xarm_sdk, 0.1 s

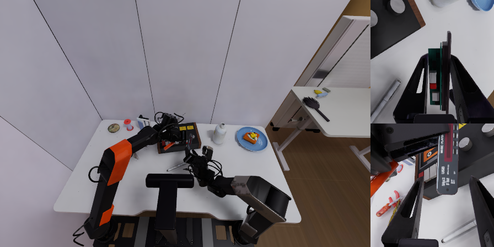R 319 -64 159, 92 31 -25, 7 -74 -66, 47. L 386 -54 169, 35 -70 -62, -31 -71 63, 22. Camera -83 -33 815, 66 0 -75, 2 -100 2
right.set_servo_cartesian([318.5, -63.7, 158.6, -111.0, -44.6, -56.1])
right.set_gripper_position(425)
left.set_servo_cartesian([385.8, -53.8, 168.7, 134.3, -27.9, 2.1])
left.set_gripper_position(200)

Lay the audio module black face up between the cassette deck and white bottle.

right.set_servo_cartesian([322.3, -60.4, 153.5, -111.2, -44.6, -56.1])
right.set_gripper_position(414)
left.set_servo_cartesian([385.8, -53.7, 168.7, 134.3, -27.9, 2.1])
left.set_gripper_position(102)
